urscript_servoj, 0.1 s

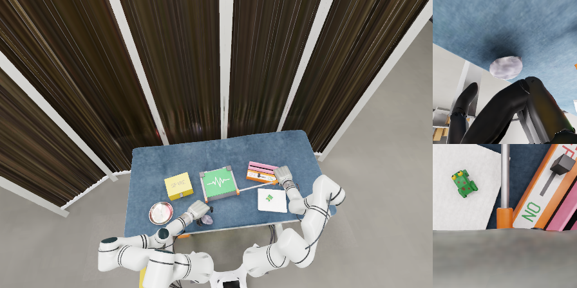R joints 51 -65 -10 -103 -34 62 -39, 414 -348 71, -3 19 -98, 99 15 0, 17, tips -16 98 106, -35 114 132, -30 86 77, -42 85 60, -61 80 54. L joints -19 -85 -24 -114 50 22 74, 252 88 53, -36 -37 -86, 71 -70 0, 81, tips 15 79 130, 33 146 144, 31 83 84, 45 84 68, 61 80 58. Camera -95 34 1296, 55 -3 -83, -10 -99 -3
servoj([0.8821, -1.1308, -0.1797, -1.8013, -0.5970, 1.0791, -0.6723]) # right
rq_move(214) # right
set_thumb([-0.016, 0.098, 0.106]) # right
set_index([-0.035, 0.114, 0.132]) # right
set_middle([-0.030, 0.086, 0.077]) # right
set_ring([-0.042, 0.085, 0.060]) # right
set_little([-0.061, 0.080, 0.054]) # right
servoj([-0.3365, -1.4892, -0.4166, -1.9939, 0.8732, 0.3807, 1.2965]) # left
rq_move(56) # left
set_thumb([0.015, 0.079, 0.130]) # left
set_index([0.033, 0.146, 0.144]) # left
set_middle([0.031, 0.083, 0.084]) # left
set_ring([0.045, 0.084, 0.068]) # left
set_little([0.061, 0.080, 0.058]) # left

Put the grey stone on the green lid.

servoj([0.9158, -1.1663, -0.1619, -1.8579, -0.5274, 1.1365, -0.7369]) # right
rq_move(255) # right
set_thumb([-0.017, 0.098, 0.107]) # right
rq_move(43) # left
set_thumb([0.015, 0.079, 0.129]) # left
set_little([0.061, 0.081, 0.057]) # left
